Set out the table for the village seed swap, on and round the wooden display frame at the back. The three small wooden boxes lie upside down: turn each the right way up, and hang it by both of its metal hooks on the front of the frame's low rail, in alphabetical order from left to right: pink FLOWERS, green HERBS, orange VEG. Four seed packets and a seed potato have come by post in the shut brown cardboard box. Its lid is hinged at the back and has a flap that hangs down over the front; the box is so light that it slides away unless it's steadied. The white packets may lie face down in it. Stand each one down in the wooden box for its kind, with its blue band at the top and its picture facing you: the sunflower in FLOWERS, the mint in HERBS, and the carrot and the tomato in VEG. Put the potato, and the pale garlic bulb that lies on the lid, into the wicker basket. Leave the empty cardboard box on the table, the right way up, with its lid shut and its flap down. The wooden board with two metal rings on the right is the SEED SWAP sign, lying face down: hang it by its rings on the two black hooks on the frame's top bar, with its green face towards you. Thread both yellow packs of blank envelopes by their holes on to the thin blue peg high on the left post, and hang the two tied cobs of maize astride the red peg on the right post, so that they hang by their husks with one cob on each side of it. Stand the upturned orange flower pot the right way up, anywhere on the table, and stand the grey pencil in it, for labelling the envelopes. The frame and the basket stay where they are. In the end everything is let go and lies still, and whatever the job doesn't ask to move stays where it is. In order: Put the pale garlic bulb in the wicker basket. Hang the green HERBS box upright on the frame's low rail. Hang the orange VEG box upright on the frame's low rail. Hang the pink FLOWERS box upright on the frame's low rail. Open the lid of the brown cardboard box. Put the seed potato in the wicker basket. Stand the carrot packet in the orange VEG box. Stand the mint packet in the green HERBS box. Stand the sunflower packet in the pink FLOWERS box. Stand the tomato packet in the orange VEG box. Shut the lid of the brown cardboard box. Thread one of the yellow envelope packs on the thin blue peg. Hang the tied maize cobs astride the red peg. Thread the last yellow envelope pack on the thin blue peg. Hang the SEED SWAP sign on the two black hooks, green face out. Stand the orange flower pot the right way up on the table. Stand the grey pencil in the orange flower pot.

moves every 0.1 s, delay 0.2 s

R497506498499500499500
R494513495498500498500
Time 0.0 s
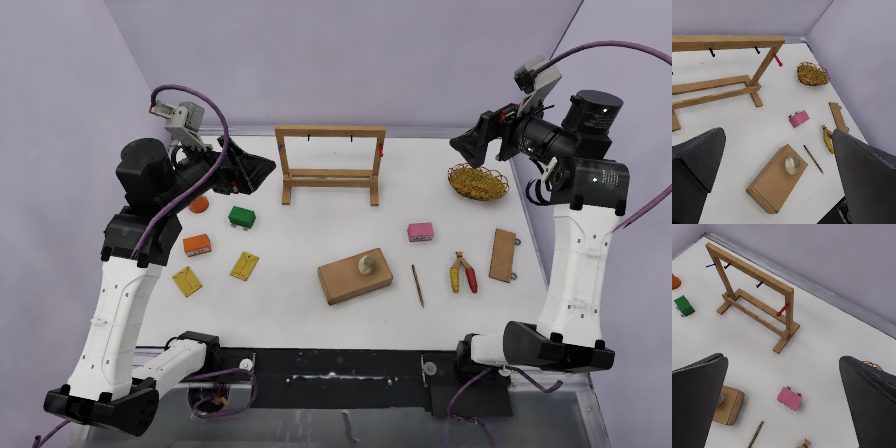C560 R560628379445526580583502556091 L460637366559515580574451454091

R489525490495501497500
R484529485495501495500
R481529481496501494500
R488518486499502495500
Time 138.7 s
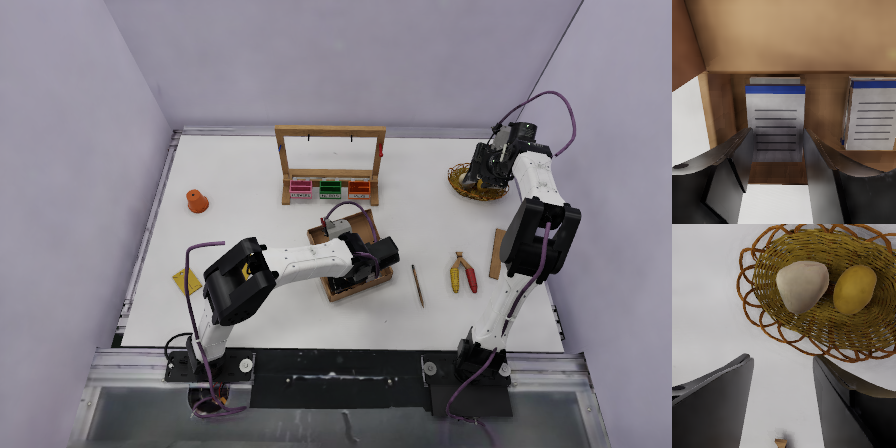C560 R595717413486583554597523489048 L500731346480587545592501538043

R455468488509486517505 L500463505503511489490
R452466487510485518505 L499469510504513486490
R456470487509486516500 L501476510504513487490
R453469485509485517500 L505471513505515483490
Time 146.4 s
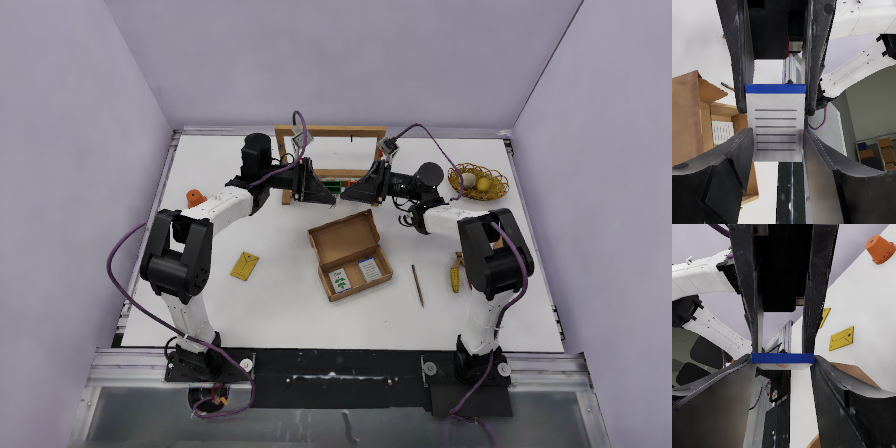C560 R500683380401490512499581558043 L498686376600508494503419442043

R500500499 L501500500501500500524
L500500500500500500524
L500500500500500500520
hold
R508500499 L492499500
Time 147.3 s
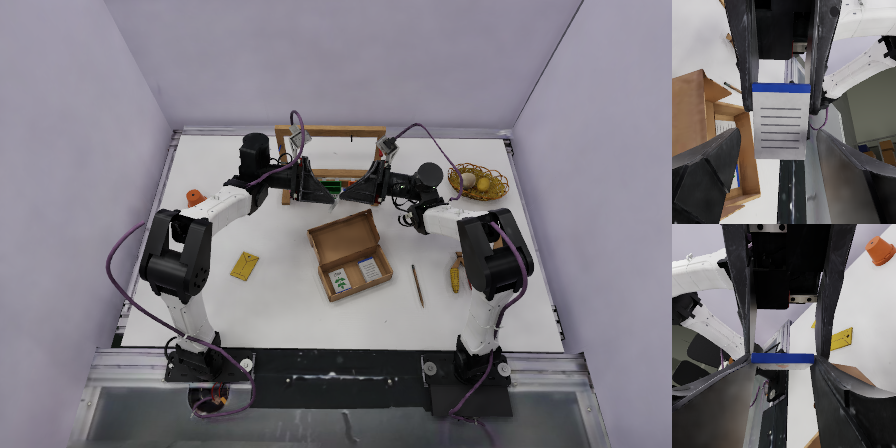C560 R500683380401490512499580560043 L495686378600508496505419442066

R515512516503520483490 L494509470497490514500
R514515520503523481490 L505517465496486517500
R514521523501524479490 L510523467495483520500
R513523523501525479490 L512527470494481521500
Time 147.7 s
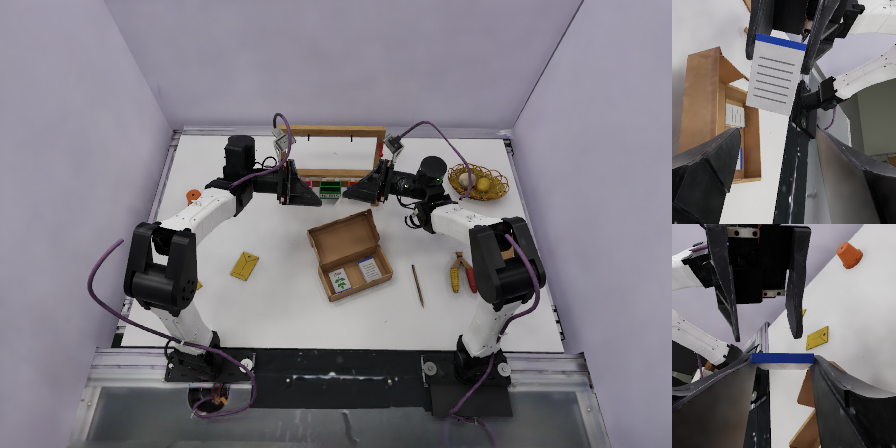C560 R503684382403499523514576564043 L488687374598517506517419444066

R513520524502525479490 L510527474494479521500
R511513523504524479490 L508527476494478521500
R510507522506523479490 L507526477494477521500
R511504523507523479490 L507525479494476521500
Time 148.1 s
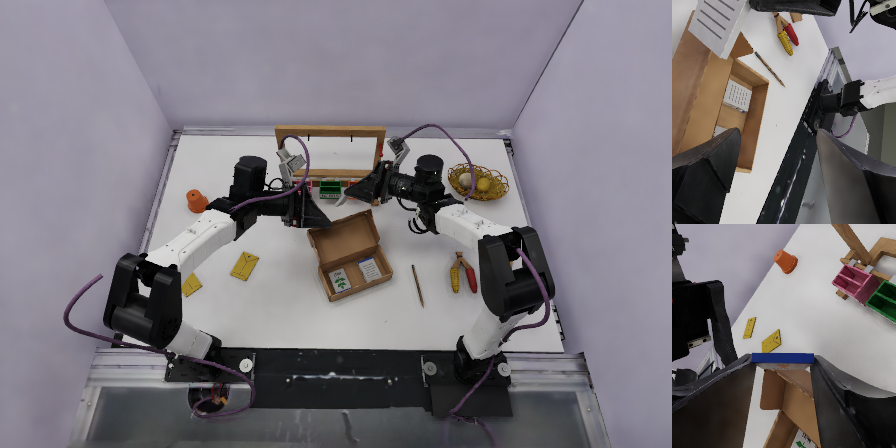C560 R506692389412518544543570557043 L492693363591536519540423451066

R513502524508524480490 L505526479494475521500
R514502524508524480490 L504527481493474522500
R515501524508525480490 L502528482493473522500
R515499525508525481490 L501529485494472522500
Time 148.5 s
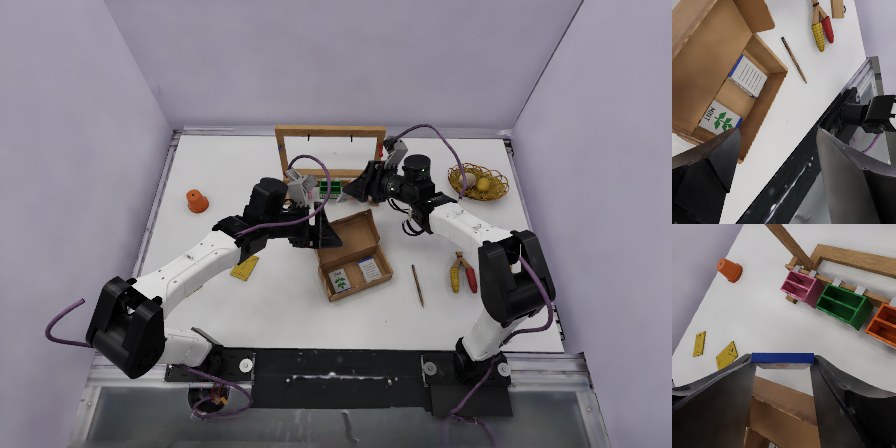C560 R507697395428533561567556549043 L496698354578554532563432462066

R516499526508525481490 L500527487495472521500
R516502526508525481490 L500524490497472521500
R517507527506526480490 L502522493497472520500
R518512526505526480490 L504523494497472520500
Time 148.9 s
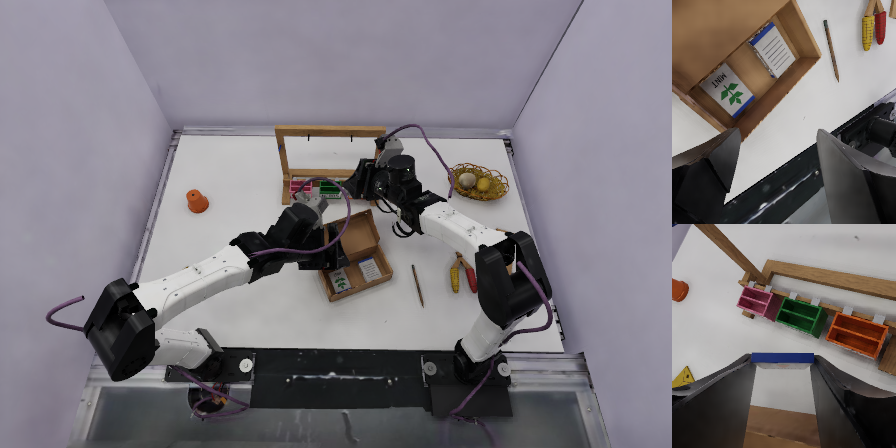C560 R509698400449539576585538537043 L498707345557571541582447480066

R518512525505526480490 L502524492497472521500
R520510524506526480490 L501524490498472521500
R520508524506527480490 L500524489498472521500
R517503517505520486490 L496517494500478516500
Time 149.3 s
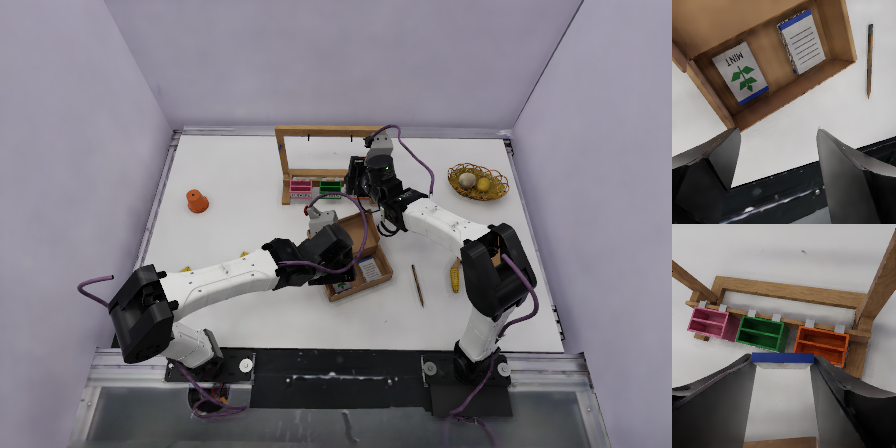C560 R510703407473543586596519520043 L501714340532582547593464499066

R516505517504516490490 L494516495500480515495
R515506516503511494490 L492513495501482514495
R512505518503509496490 L497512493501483514500
R509503515503507497490 L497510493501487511500
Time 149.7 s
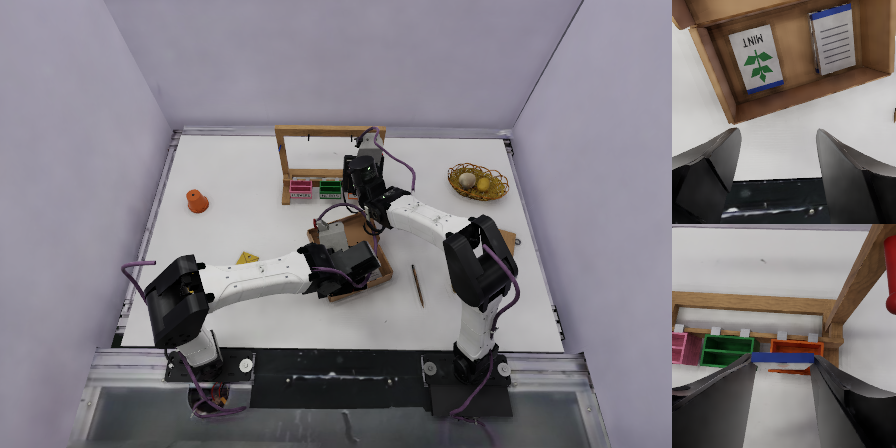C560 R513706412494542591600504505043 L502720336510587548596480517063

R507499512503505499490 L494510494501488511500
R506493511504504501490 L492507496501489510500
R505491511504504502490 L495507496502490510500
R504492510504504502490 L496508495501492510500
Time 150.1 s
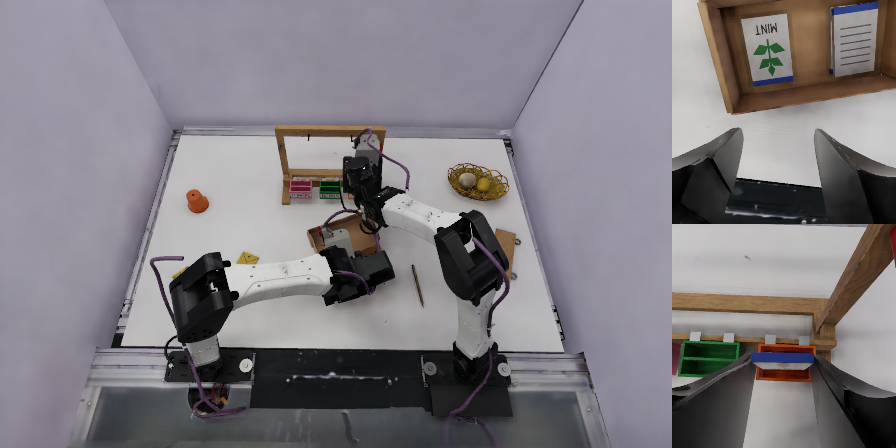C560 R514710414499543590600499501043 L503723334497588547595489528062

R504494510503503502490 L495509494501492511500
R504494509503503502490 L495507495502493510500
R504493508503503502490 L495506496502494509500
R504492508503503502490 L493504497503495508500
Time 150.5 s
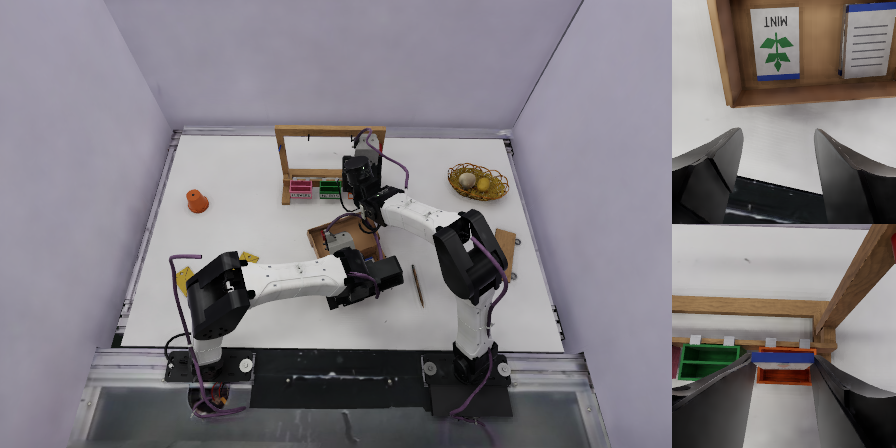C560 R514710414500543590600499501043 L504725332489589545594495534062

R505492508504503503490 L493501500503497506500
R505492508503503502490 L494501501503498505500
R505493507503503502490 L495500501503499505500
R505495506502503502490 L495500501503499505500
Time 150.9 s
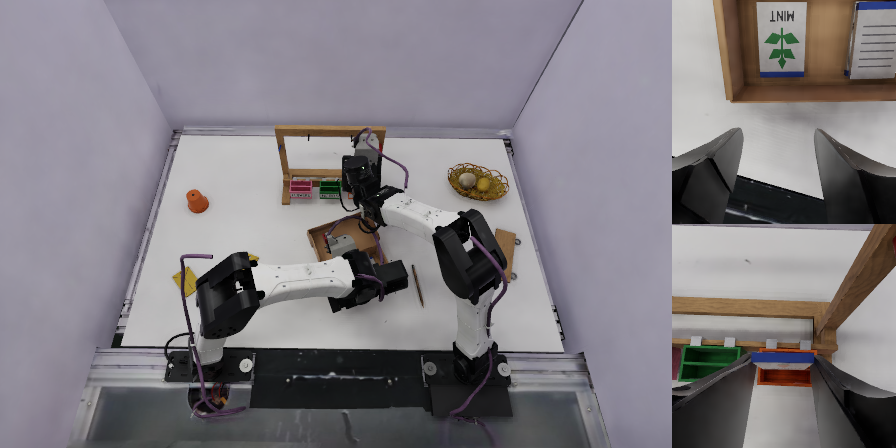C560 R514710415499542591600499501043 L504726331484588544593498538062

R504498504 L496501501503499504500
R503500502 L497501500502499503500
L497501501
L499500501
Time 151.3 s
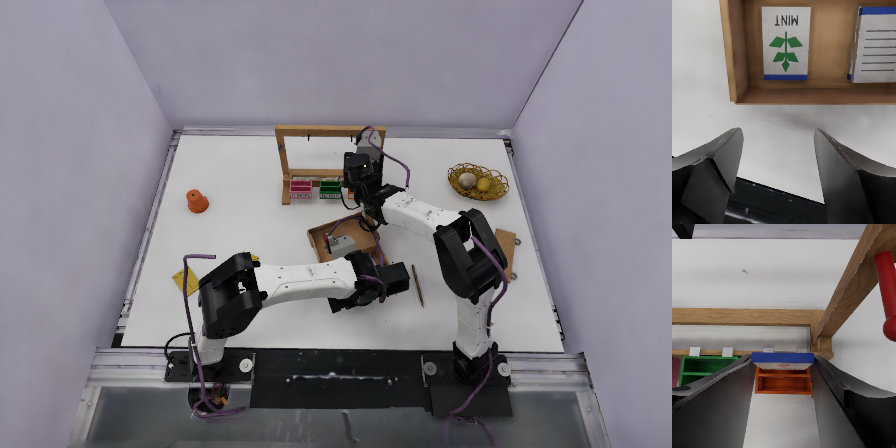C560 R515708416501540592600500499043 L503726331481587546592500539062

hold
hold
hold
hold
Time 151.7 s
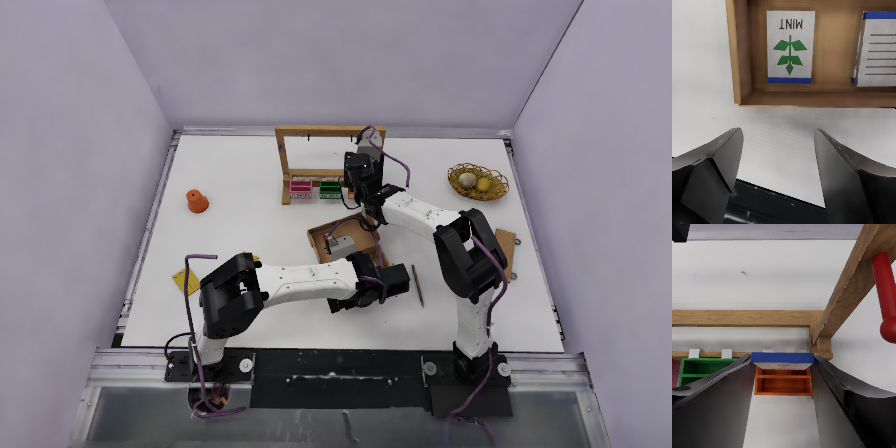C560 R515708417501540592600501498043 L503726331480586547592500539062

hold
R500502499
R500503499
R500504499
R500506499
R500507498
R501509498
R501510497
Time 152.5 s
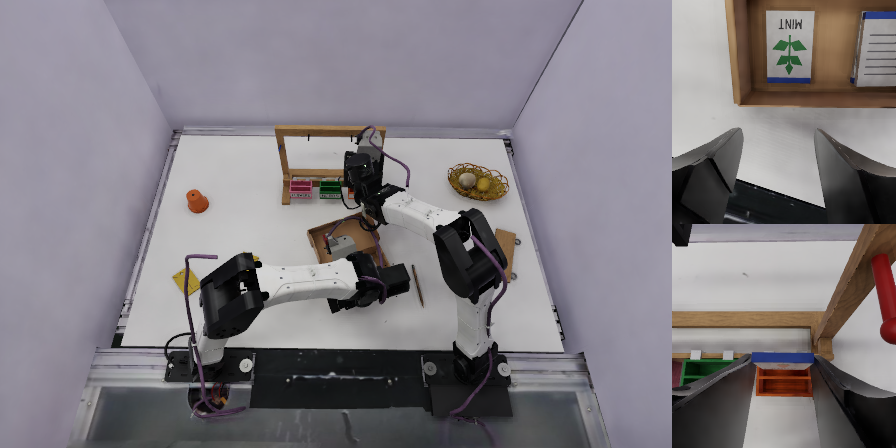C560 R515708417501539592600501498043 L503726331480586547592500539062

R501511497
R502513496
R502515496
R502516495
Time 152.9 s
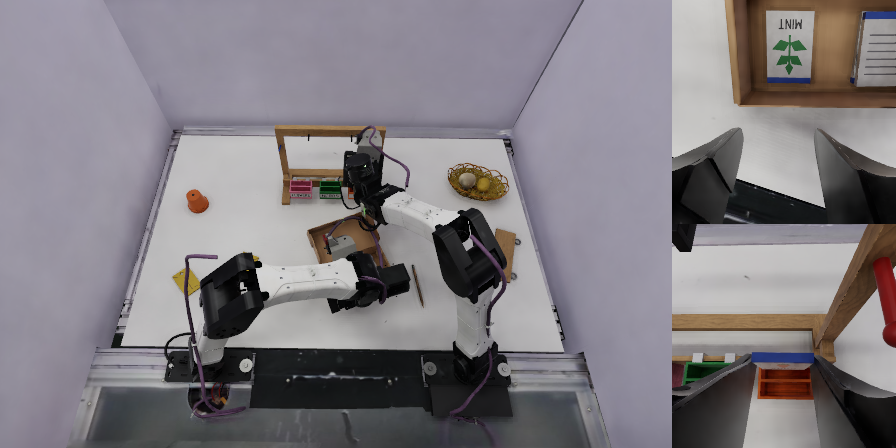C560 R514708417501538592600502498043 L503726331480586547592500539062

R503517495498499498490
R503518494497499498490
R503518494497499498490
R503517495497499498490
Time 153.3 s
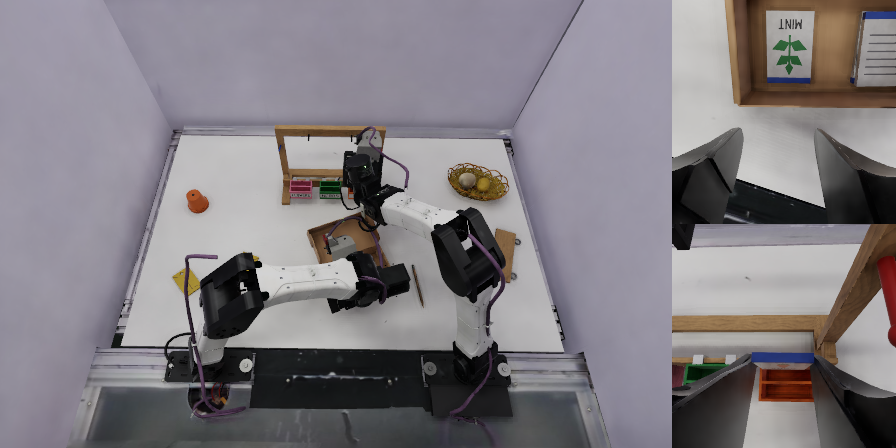C560 R514709418501538593600503498043 L503726331480586547592500539062

R503516495497499498490
R503516494497499498490
R503515494497499498490
R503515494497499498490
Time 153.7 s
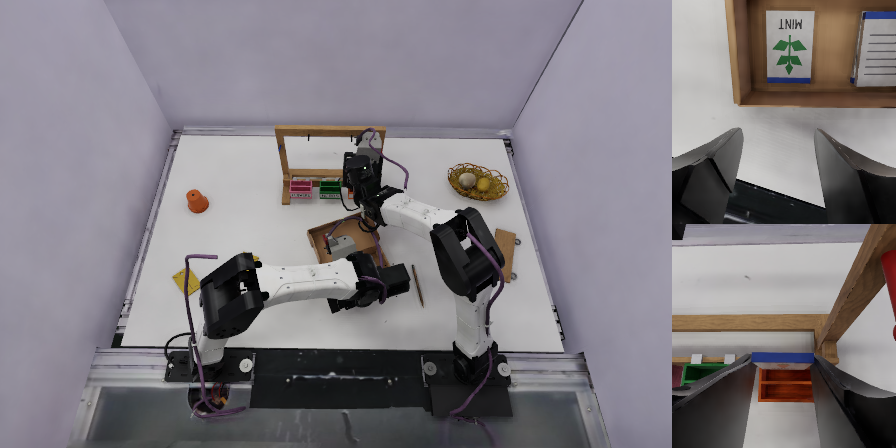C560 R514710418501537593600503498043 L503726331480586547592500539062

R503514494497499497490
R503512495497499498490
R501508497
R500503498
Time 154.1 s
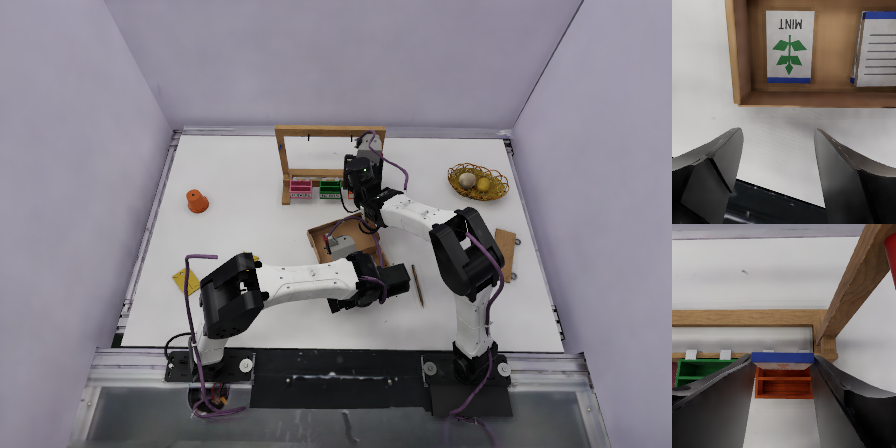C560 R515712417501539592600502498043 L503726331480586547592500539062

hold
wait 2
R499502499
R500503499
R500504499
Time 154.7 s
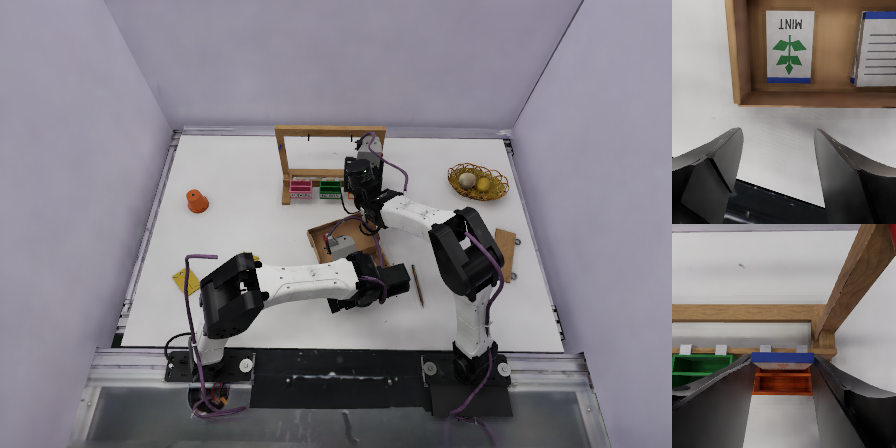C560 R515713417501540592600501498043 L503726331480586547592500539062

R500504500
R500505501
R499506502
R499508502
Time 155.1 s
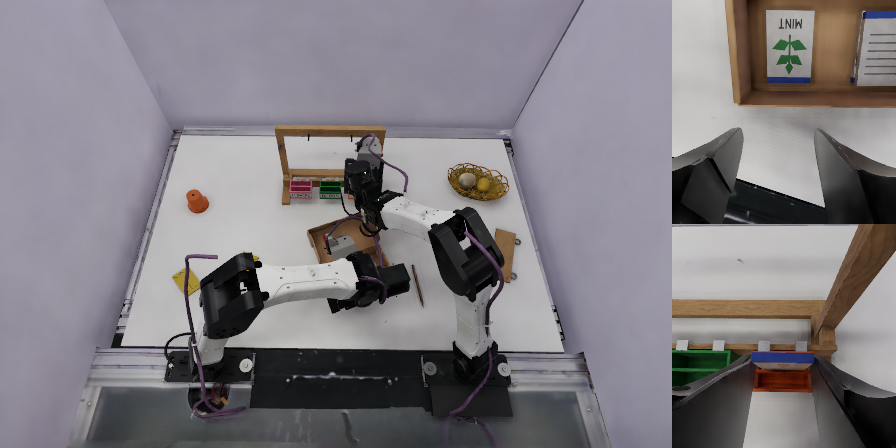C560 R515715416501541591600501499043 L503726331480586546592500539062

R499508502
R499505501
R499505501
R499505501
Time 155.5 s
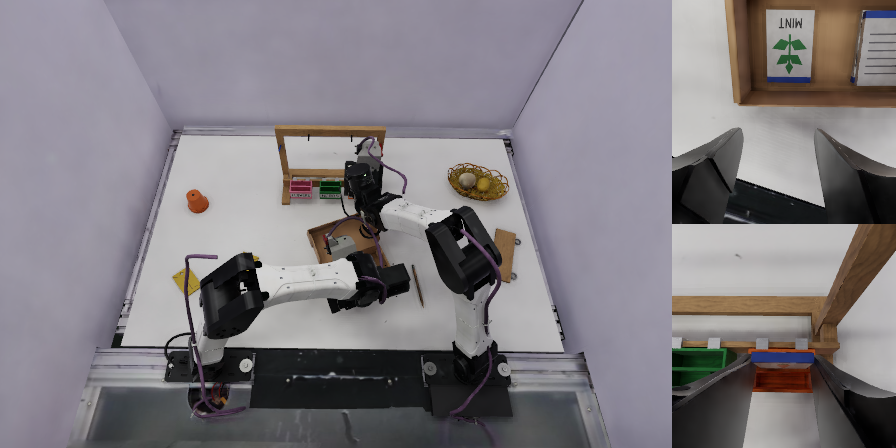C560 R515717416501541591600501498043 L503726331480586546592500539062

R499504502
R499504502
R499503501
R499501501
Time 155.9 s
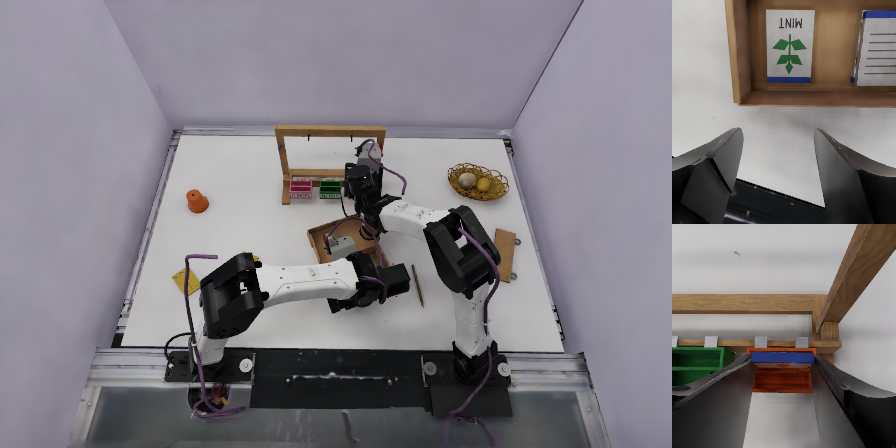C560 R515719416501541591600501498043 L503726331480586546592500539062

hold
hold
hold
hold
